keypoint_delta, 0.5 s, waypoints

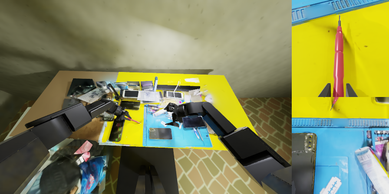R 138 555 173, -67 75 1, 3 1 100, 98. L -121 662 186, 70 66 -27, -35 -1 -94, 15. Base. Camera 677, 0 87 50, 100 -1 0

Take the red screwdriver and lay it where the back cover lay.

R500500500500500496500500505 L500499504502500506497500494 B500500500
